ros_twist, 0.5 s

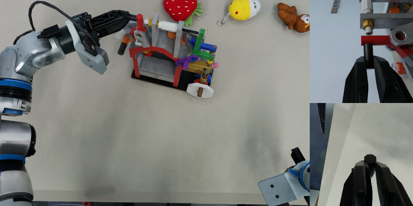R 137 -345 60, 10 -12 -99, 93 37 5, 12. L 418 18 250, 45 -89 0, 0 0 -100, 11. Camera 80 -42 663, 36 0 -93, 0 -100 0

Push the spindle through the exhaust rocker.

right_twist: {linear: {x: 0.056, y: 0.101, z: 0.046}, angular: {x: 0.08, y: -0.13, z: 0.26}}
right_gripper: {position: 0.000}
left_twist: {linear: {x: 0.000, y: 0.000, z: 0.000}, angular: {x: 0.00, y: 0.00, z: 0.00}}
left_gripper: {position: 0.000}
